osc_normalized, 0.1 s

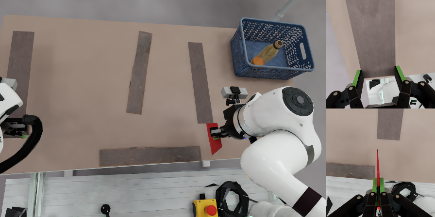R 300 -138 120, 1 8 -100, 8 -99 -8, 4. L 313 489 103, 0 0 -100, 2 -100 0, 64. Camera 146 208 857, 31 -21 -93, -5 -98 20

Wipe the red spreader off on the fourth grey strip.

[-0.042, 0.171, -0.007, 0.015, -0.001, -0.019, 1.00, 0.000, 0.000, 0.000, 0.000, 0.000, 0.000, 0.44]
